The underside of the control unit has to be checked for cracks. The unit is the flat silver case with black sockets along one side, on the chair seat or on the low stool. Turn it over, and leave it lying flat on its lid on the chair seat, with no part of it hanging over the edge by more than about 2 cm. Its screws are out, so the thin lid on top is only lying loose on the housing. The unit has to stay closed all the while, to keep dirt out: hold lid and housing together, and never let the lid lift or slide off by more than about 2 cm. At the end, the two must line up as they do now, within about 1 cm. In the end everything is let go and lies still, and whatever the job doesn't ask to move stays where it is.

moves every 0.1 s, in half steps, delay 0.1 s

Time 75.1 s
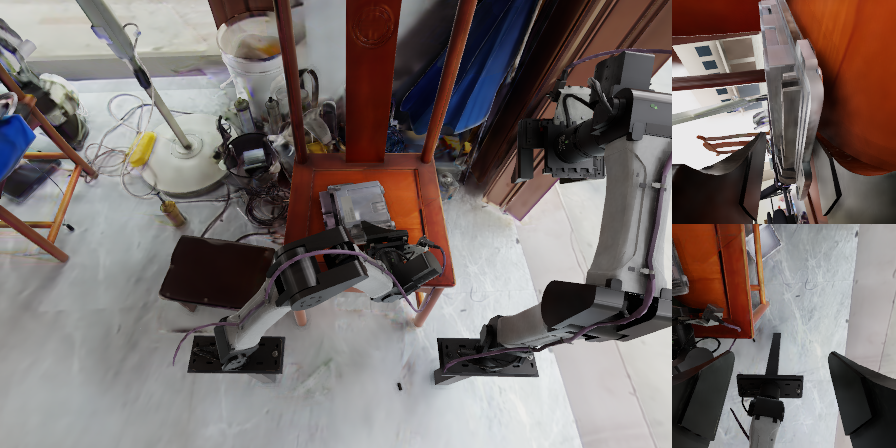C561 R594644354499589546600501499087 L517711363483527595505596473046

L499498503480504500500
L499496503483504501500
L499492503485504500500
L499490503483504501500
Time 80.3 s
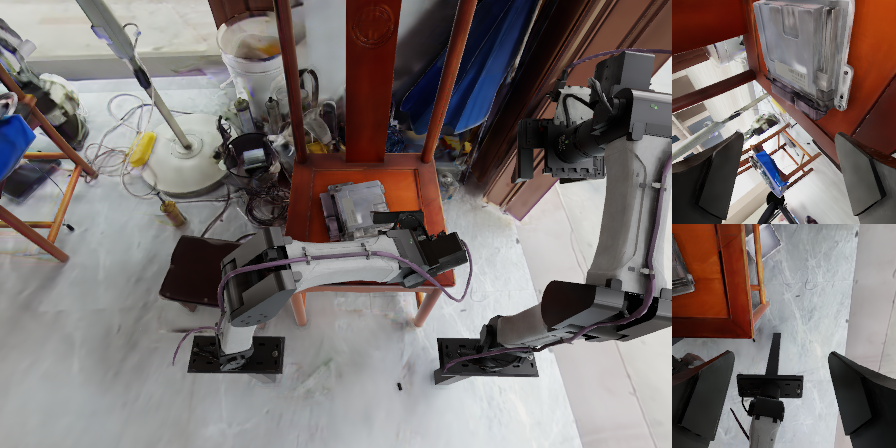C561 R594644354499589546600501499087 L521686347495565576503576436087

done
